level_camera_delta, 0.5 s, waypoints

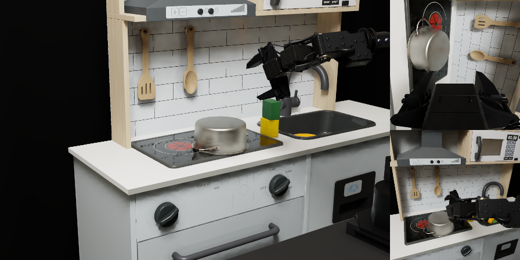R 120 189 1021, -54 47 70, -33 -88 34, 55. Camera 355, 0 27 96, 100 0 0

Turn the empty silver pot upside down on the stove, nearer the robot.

done
